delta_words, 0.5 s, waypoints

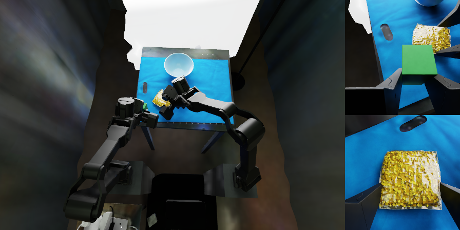R -15 855 407, -55 77 33, 52 0 85, 72. L -124 807 342, 24 70 68, 94 -1 -33, 24. Camera 878, 1 93 36, 100 -1 0

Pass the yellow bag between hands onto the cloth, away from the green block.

R right 95 up 103 near 27 tipaway 25 ccw 16 tipright 7 close 41 L right 9 up 2 away 9 tipaway 0 close 24
